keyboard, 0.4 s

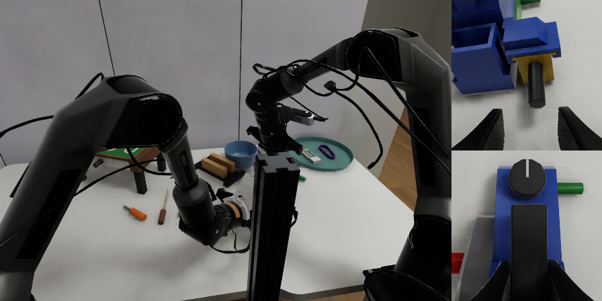R 146 392 648, 29 90 32, 73 0 -68, 20. L 84 453 508, 56 43 71, 73 15 -67, 34. Camera 498, 0 50 87, 100 0 0

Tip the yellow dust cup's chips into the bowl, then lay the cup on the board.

R> x20 L> x1
